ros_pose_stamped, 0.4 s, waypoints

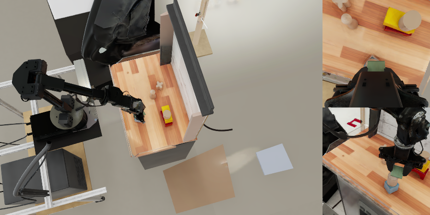R 236 -62 97, 17 4 -98, 31 -95 1, 28. Camera 237 -371 1095, 8 29 -95, 96 -27 0
pose: {position: {x: 0.2364, y: -0.0616, z: 0.0970}, orientation: {x: -0.984, y: -0.157, z: -0.089, w: 0.007}}
gripper: {position: 0.0284}

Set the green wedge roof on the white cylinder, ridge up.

pose: {position: {x: 0.2342, y: -0.0558, z: 0.0922}, orientation: {x: -0.978, y: -0.190, z: -0.088, w: 0.009}}
gripper: {position: 0.0166}
